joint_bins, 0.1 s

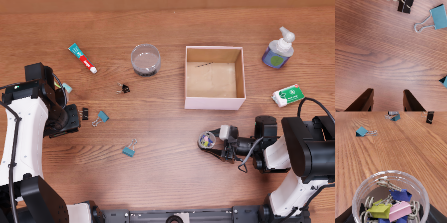R joints 1 110 13 46 -67 -47, 229 -93 32, 24 92 -30, 97 -25 -1, 50. L joints 14 89 68 -71 0 -2, 251 310 132, -2 -1 -100, 26 -97 0, 29. Camera 25 32 908, 33 0 -94, -3 -100 -1

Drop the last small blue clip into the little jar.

128 128 128 128 128 128 135 128 128 128 129 128 129 79
